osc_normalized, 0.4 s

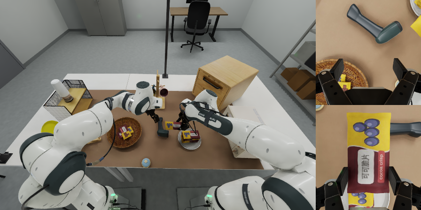R 404 -121 176, -2 41 -91, 100 3 -1, 66. L 452 67 191, 6 -10 -99, -77 -64 2, 87. Camera -81 17 964, 65 1 -76, 1 -100 -1

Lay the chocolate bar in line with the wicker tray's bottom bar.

[0.016, 0.354, -0.046, 0.000, 0.000, 0.000, 0.41, -0.079, -0.061, 0.024, -0.056, -0.049, -0.462, -1.00]
